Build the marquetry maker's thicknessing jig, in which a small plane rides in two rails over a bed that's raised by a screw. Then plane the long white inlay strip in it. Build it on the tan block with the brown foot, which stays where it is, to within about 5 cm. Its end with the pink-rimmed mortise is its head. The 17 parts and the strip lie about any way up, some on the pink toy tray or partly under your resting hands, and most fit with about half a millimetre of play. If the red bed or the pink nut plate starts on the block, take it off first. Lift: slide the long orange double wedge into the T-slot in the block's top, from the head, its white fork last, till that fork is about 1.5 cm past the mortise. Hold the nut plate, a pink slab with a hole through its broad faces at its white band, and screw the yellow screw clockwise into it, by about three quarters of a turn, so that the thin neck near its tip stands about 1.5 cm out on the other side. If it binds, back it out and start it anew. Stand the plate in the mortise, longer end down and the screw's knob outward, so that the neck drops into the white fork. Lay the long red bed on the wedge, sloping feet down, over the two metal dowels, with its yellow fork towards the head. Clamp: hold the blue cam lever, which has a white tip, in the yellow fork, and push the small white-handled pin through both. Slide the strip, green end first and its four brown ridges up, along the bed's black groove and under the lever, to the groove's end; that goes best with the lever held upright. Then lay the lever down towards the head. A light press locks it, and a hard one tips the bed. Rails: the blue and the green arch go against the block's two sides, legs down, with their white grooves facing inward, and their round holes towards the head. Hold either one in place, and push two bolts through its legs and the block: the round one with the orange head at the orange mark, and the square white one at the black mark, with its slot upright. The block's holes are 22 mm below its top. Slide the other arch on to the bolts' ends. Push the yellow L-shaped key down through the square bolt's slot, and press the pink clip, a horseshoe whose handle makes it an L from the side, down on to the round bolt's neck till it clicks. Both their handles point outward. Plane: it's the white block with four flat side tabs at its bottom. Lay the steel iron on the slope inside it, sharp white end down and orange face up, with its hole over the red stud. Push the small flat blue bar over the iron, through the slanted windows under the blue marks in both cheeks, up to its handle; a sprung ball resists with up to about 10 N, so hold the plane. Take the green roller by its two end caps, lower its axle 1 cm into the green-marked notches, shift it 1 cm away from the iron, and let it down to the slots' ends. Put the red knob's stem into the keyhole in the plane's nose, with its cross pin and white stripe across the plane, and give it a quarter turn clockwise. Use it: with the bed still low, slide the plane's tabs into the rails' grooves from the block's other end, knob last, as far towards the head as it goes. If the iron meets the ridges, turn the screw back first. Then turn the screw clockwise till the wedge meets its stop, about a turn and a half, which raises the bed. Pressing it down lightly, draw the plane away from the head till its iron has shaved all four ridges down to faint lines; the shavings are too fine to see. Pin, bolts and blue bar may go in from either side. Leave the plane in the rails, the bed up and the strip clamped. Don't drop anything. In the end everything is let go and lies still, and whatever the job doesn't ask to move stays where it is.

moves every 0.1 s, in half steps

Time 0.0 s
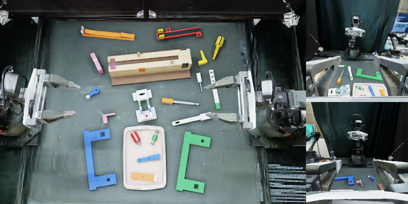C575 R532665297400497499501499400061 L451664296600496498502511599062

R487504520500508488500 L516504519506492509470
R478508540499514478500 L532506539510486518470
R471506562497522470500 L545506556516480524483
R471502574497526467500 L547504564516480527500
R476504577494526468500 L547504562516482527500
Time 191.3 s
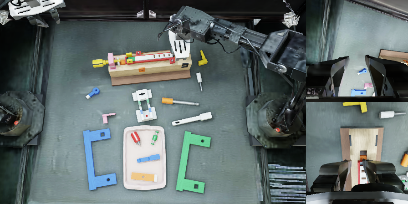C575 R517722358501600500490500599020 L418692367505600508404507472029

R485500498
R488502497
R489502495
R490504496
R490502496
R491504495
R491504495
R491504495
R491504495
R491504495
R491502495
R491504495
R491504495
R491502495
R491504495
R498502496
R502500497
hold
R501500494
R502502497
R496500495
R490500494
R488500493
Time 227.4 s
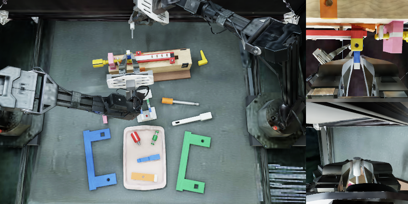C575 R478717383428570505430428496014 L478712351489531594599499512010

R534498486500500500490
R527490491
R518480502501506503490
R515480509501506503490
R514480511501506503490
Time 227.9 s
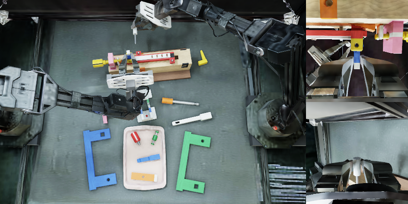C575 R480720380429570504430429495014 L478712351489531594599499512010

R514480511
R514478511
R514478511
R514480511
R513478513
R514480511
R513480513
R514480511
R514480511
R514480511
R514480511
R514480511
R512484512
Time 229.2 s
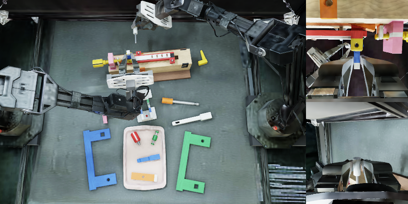C575 R481718380428570504430428495014 L478712351489531594599499512010

R510490511
R507494511
R508498510
R506498509
R506496509
R507496511
R507496511
R506496509
R506496509
R507498511
R506498509
R506498509
R507498511
R510500499498500499490
R512500484497496498490
R514500473497492498490
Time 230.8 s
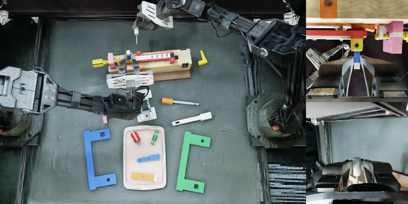C575 R482717378429570503430429494014 L478712351489531594599499512010

R512498470499490497490
R503500469499490497490
R496502469498492496490
R482506475499494497490
R472506485
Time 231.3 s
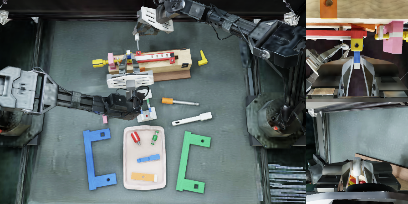C575 R481717373430571499429430491014 L478712351489531594599499512010

R477506495
R477512500
R479520504
R478520505
R482520503
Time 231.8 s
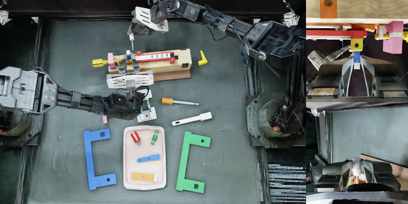C575 R477716372429570499430429490014 L478712351489531594599499512010

R483520501
R483522501
R480522497
R480520497
R487518499
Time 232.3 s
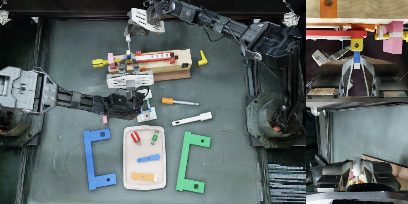C575 R474717372429571499430429490014 L478712351489531594599499512010

R492518502
R495518504
R497516505
R498518503
R498518503
R498518503
R498518503
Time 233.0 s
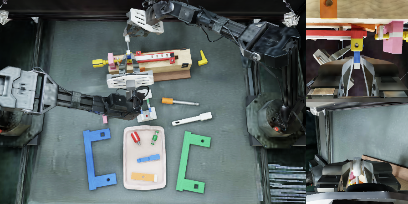C575 R473718372429571499430430490014 L478712351489531594599499512010

R498512503
R499506502
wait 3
R500504496
R502502492498500499490
R501502487
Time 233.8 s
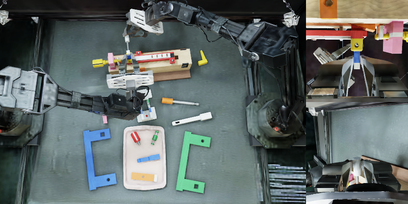C575 R473719372430571499429430491014 L478712351489531594599499512010

R502504482
R504502486
R505498489
R504496493
R503492495
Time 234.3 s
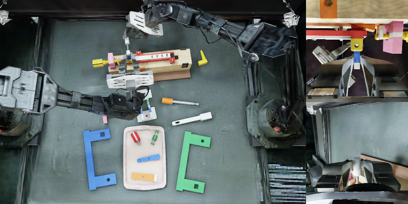C575 R473720370430572498429430491014 L478712351489531594599499512010

R503492495
R503492495
R503492495
R502490497
R502490497
R503492495
R503492495
R502490497
R502490497
R503492495
R503492495
R502490497
R502490497
R503492495
R503492495
R502490497
R502490497
R503492495
R503492495
R502490497
R502490497
R503492495
R503492495
R502490497
R503492495
R503492495
R503492495
R502490497
R503492495
R503492495
R503492495
R502490497
R503492495
R503492495
R503492495
R502490497
R503492495
R503492495
R503492495
R502490497
R503492495
R503492495
R503492495
R503492495
R503492495
R503492495
R503492495
R502490497
R499488497
R500492500
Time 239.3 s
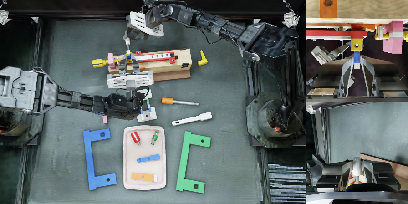C575 R473720370430572498429431492014 L478712351489531594599499512010

R500494500
R500496500
R500496500
R500496500
R500496500
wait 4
R500500496
R501502494
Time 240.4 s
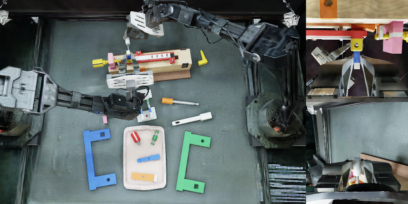C575 R474719370430572498429430492014 L478712351489531594599499512010

R500500493
R501502491
R501502491
R499500490
R498504487
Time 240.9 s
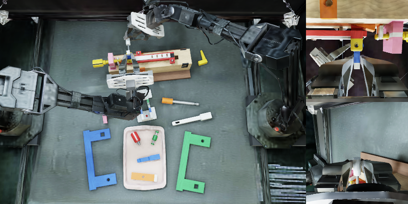C575 R474719369430571499429430492014 L478712351489531594599499512010

R500504488
R500506488
R499504490
R499504494
R499504494
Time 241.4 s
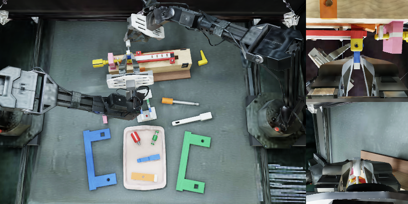C575 R474719367430571499429430492014 L478712351489531594599499512010

R499504494
R499504494
R499504494
R499504494
R499504494
R499504494
R499504494
R499504494
R499504497
R498504496
R499504497
R499504497
R499504497
R496504491499498497490
R496506483498498496490
R494504475498494496490
R493506463499492497490
R492506460498490499490
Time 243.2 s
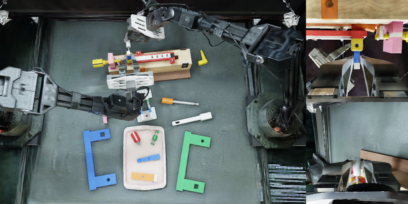C575 R474719367430572499429431492014 L478712351490531594599499511010

R492506460497492498490
R494506456495492497490
R494506452494494499490
R493506454494494499490
R492508455497494498490
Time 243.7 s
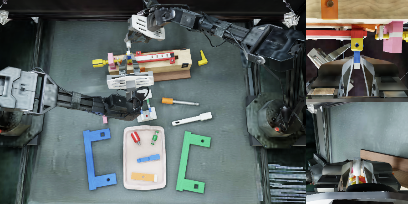C575 R475719366430571499429430493014 L478712351490531594599499511010

R492506460499494497490
R492506467499494497490
R492504471499494497490
R491504476498494499490
R494504480
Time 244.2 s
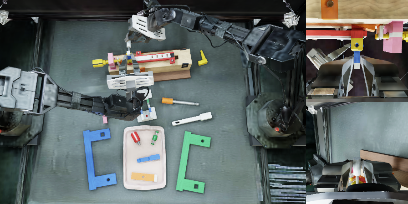C575 R475718366430571501429430492014 L478712351490531594599499511010

R494504482498496499490
R496506483
R496504483
R496504483
R494504482
R494504482
R494504482
R494504482
R494504482
R496506483
R495504485
R495504485
R496506483
R495504485
R495504485
R495504485
R496506483
R495504485
R495504485
R496506483
R491510480
R486512477495496497490
R486514466495492497490
R484514453498486496490
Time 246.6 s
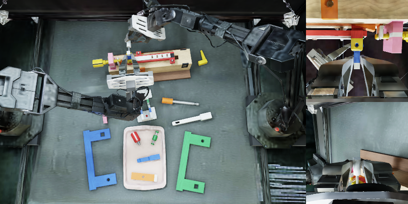C575 R475718366430572499428431491014 L478712351490531594599499511010

R484514453495486497490
R486514461494490499490
R486514461492492498490
R487516459490496496490
R489516460492498498490
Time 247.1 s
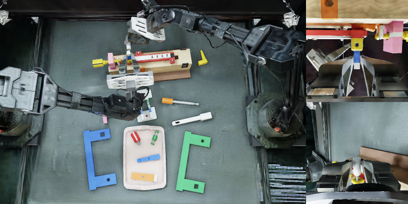C575 R475718364431572498428431490014 L478712351490531595599499511010

R489514460494498499490
R488510469498498499490
R489508477
R490508482503496499490
R490508482
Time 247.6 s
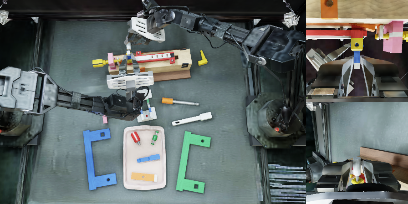C575 R475719364431572498428431491014 L478712351490531595599499511010

R492508486500498500490
R493506493
R493506496500502500490
R494508499
R495506497
R493506496
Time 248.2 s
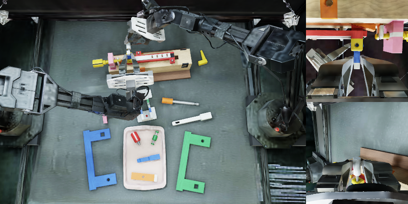C575 R475719364430572499429431491014 L478712351490531594599499511010

R494506494
R494508494
R494506494
R494506494
R494506494
R494506494
R494506494
R496506495
R496506495
R496506495
R496508495
R496508495
R498508496
R498506496
R498508496
R496508491496500500490
R494510482494498499490
R495508471496496500490
R493510458497492498490
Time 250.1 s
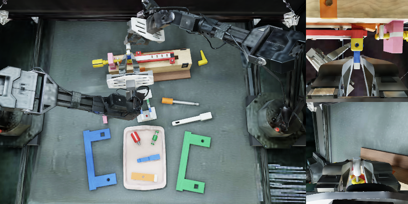C575 R474719364430572499429430492014 L478712351489531594599499512010

R492510455497492498490
R493508454497490498490
R495506447495490497490
R494506445497490498490
R493506446497492498490
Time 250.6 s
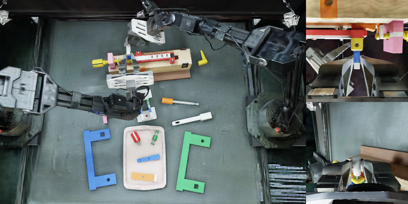C575 R475719363430571499429430494014 L478712351489531594599499511010

R493506454499494497490
R492504455501490498490
R492504455501488498490
R492506455499486497490
R491504457498486496490
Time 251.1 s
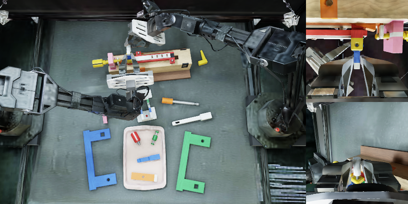C575 R475719362430571500429430494014 L478712351490531594599499511010

R493504463498488496490
R496504469499492497490
R493504472498492499490
R496504476499494497490
R496502483
R497502489503496499490
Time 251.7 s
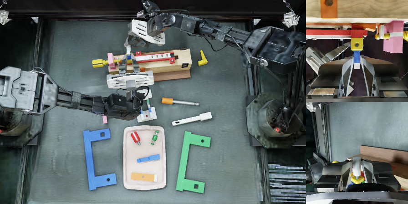C575 R475719362430571500429430494014 L478712351490531594599499511010

R496502491
R496502491
R497500489
R497500489
R497500489
R497502489
R497500489
R497502489
R497502489
R497502489
R497502489
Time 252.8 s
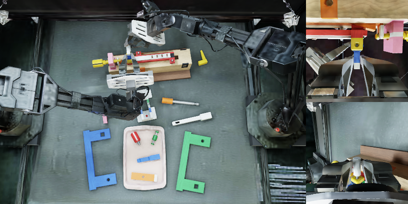C575 R475719362430571500429430493014 L478712351489531594599499511010

R498502492
R500502493
R500502493
R500502493
R500502493
R499500494
R500502493
R500502493
R500502493
R499500494
R499502494
R497502489
R496502483497498498490
R493502472497494498490
R494504464499492497490
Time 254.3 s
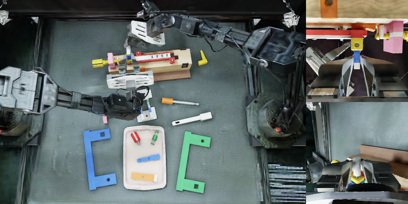C575 R475719362430572500428431492014 L478712351489531594599499511010

R494504461498490499490
R493502463496490500490
R493502463494492499490
R494502461492494498490
R494502464497496498490
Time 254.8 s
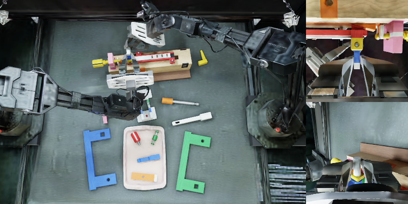C575 R475719360431572498428431492014 L478712351489531594599499512010

R493502465498498499490
R494500468500496500490
R493500470500494500490
R493502470498492499490
R493502470497490498490
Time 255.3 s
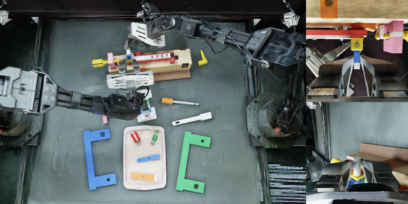C575 R475719360430572500429430492014 L478712351489531594599499512010

R493500477496494500490
R495502481496496500490
R496502483
R497502489496498500490
R497500493498498499490
R497500501500500500490
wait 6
R498500499498500499516
R497498501500500500516
R497500501498500499512
R505498526499508502500
R505498526499508502500
